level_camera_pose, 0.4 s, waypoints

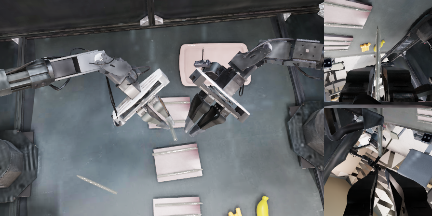R 53 660 176, -66 44 -61, 73 56 -39, 9. L 5 728 209, 66 60 -45, 73 -38 57, 7. Camera 937, -1 95 32, 100 1 0
R513665294434544439573556461009 L501682302566560455573462557007

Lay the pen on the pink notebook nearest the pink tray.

R514665295434545440574556462009 L501682302565562456574461555000
